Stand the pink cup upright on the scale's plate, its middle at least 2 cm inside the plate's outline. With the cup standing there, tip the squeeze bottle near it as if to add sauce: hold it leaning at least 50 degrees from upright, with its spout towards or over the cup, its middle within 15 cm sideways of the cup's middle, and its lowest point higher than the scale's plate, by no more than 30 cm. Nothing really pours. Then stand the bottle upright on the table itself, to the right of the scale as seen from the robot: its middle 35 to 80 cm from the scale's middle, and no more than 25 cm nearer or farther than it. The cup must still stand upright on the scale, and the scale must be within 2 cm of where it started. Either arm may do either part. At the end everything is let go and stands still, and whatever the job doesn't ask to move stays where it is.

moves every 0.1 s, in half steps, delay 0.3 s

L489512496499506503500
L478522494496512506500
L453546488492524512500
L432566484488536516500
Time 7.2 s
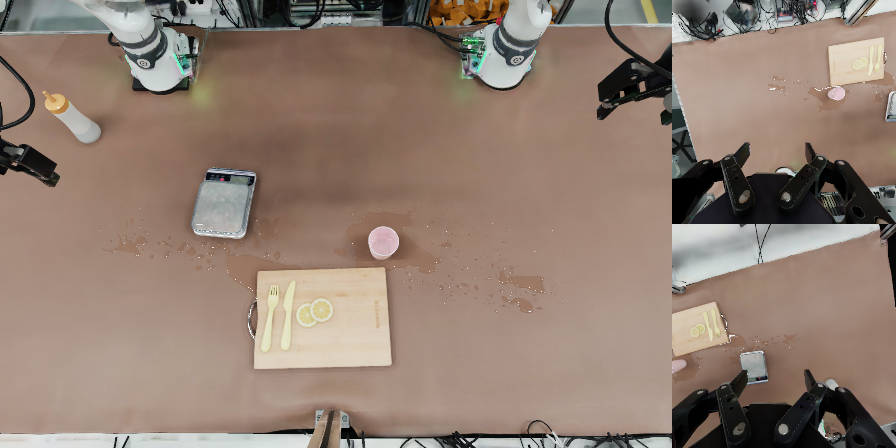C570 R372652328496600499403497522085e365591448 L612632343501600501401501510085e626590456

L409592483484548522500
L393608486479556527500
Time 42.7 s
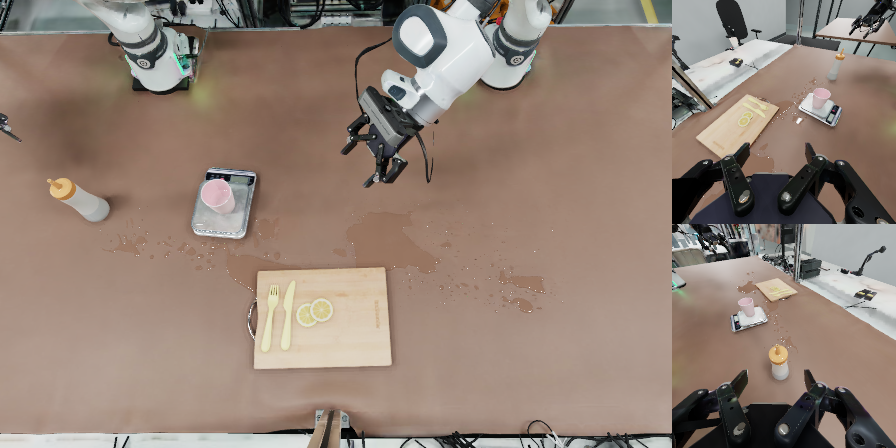C570 R315700363560572465451499413085e349590459 L508696353437568462449500586085e609595445

done
